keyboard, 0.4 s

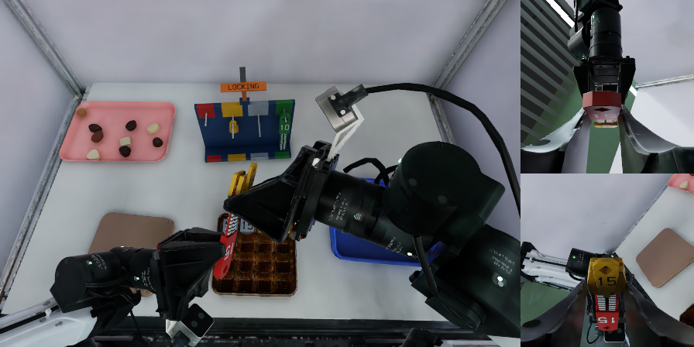R -20 324 155, -90 9 44, 37 70 61, 30. L -47 383 105, 92 -35 -16, 37 70 62, 26. Camera 737, 0 87 49, 100 0 0

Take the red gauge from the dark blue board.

R> a2 f8 s6 x4 L> a1 r2 s1 x26
